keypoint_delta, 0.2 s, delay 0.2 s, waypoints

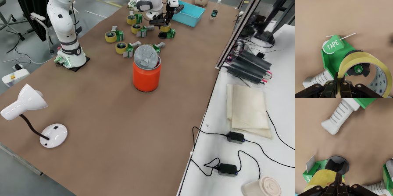R 152 735 1269, 23 92 32, -97 21 11, 0. L 230 747 1367, 0 100 0, -59 0 -80, 8. Camera 863, 5 81 58, 100 -6 0

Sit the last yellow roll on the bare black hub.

R500501500500499500500499500 L495536503505500505496500493
